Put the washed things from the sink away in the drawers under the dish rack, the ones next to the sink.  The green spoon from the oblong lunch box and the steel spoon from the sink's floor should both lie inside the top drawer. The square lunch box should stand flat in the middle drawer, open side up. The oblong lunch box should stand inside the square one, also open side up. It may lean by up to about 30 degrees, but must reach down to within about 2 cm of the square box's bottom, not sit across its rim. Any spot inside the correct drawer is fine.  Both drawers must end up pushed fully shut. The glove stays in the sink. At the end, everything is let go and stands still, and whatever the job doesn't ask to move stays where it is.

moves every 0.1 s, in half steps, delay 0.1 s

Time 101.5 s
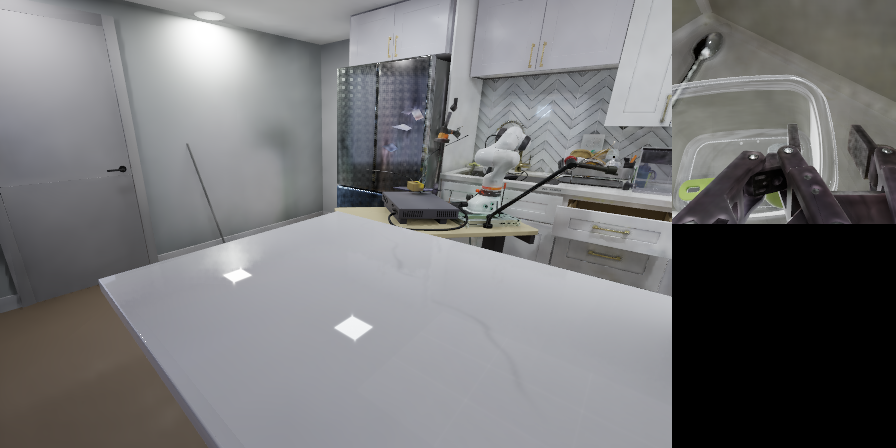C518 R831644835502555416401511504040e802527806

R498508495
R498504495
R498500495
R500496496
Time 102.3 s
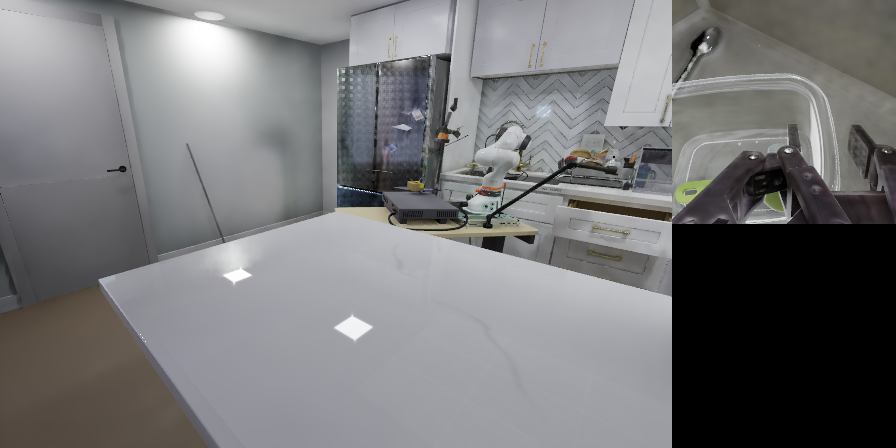C518 R831645834503557418401511504040e802526806

hold
hold
hold
R499502502500500500460
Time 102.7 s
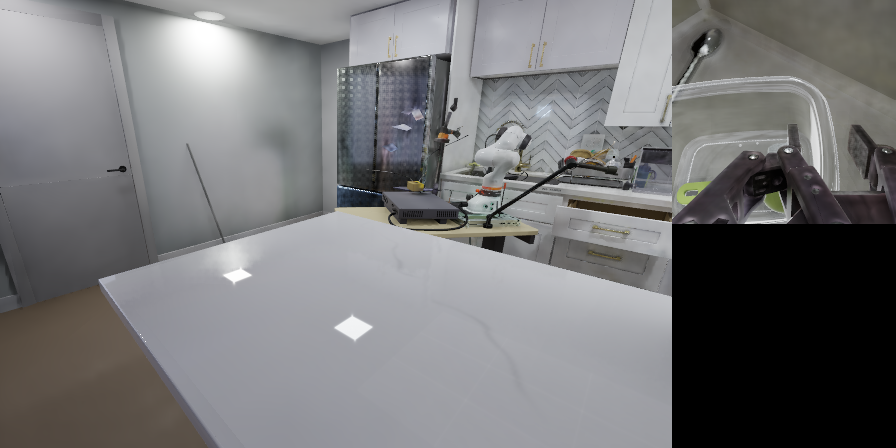C518 R831644834503557418401511504040e802525806

R499500502500500500460
R499500502500500500462
R499500502500500500472
R499500502500500500481
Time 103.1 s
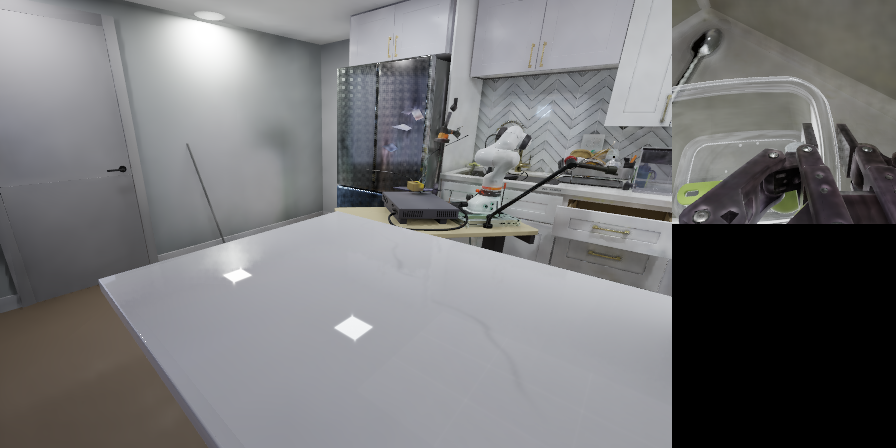C518 R831644834503557418401511504017e802525806

R499500502500500500487
R499484502498500499487
R502468501498500499487
R503428499498502499490
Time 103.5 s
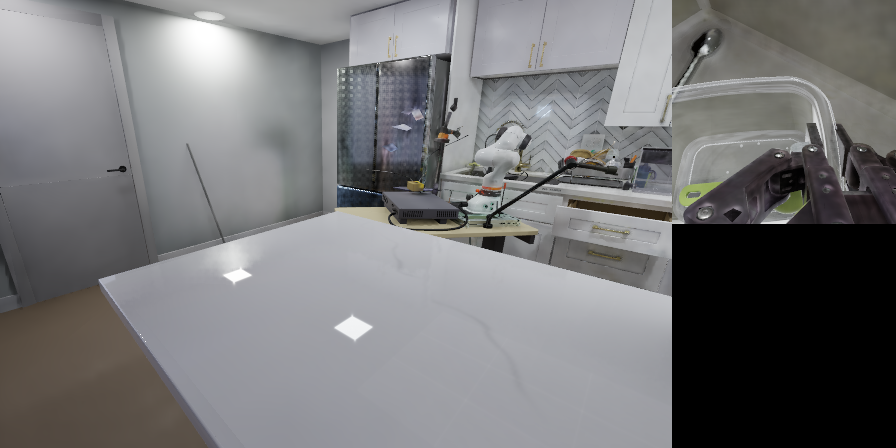C518 R832644834503557418401511504013e802524805

R503392497496504498490
R501346489497510497490
R496318485499518497490
R491302476504528495490
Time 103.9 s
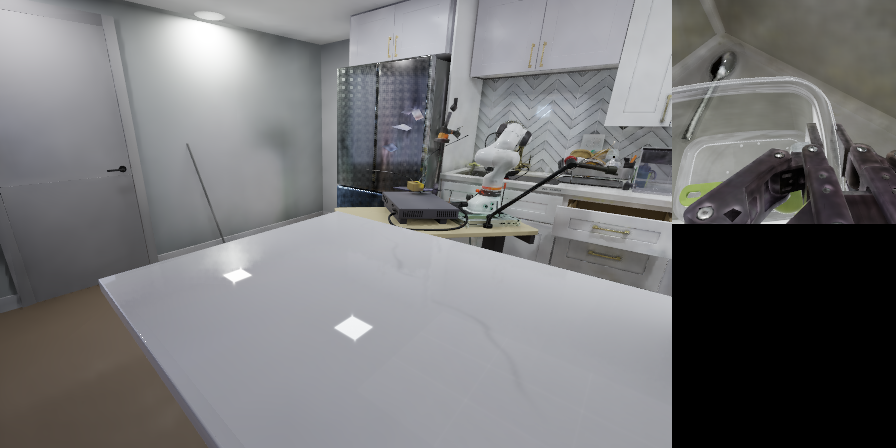C518 R833628835503556417401515507013e799516802

R489296471508536493490
R487300466512546488490
R484304462514552484490
R481316454515560481490
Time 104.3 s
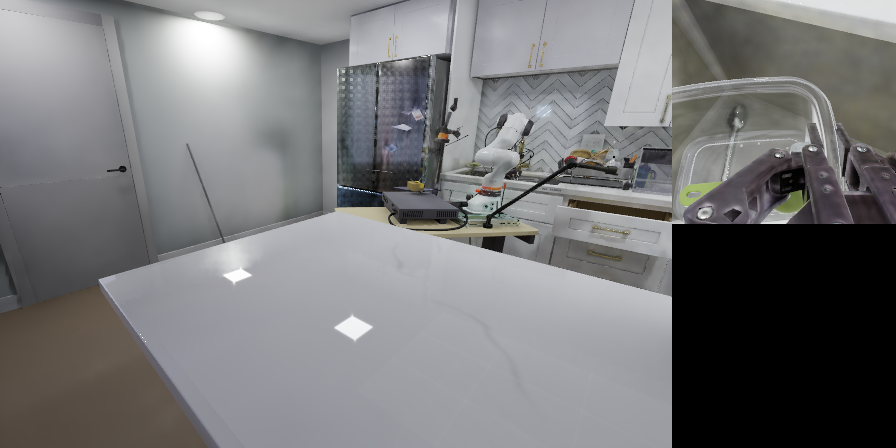C518 R834598832490561422406521528013e794500793

R479324449516564479490
R485344423519566478490
R492362397521566479490
R499392363522564481490
